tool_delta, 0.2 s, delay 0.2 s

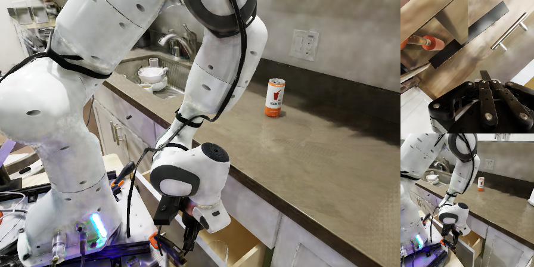R -41 664 474, -23 97 0, 12 3 99, 0. Camera 438, 0 51 86, 100 0 0

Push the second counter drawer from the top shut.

R493504496498498498499
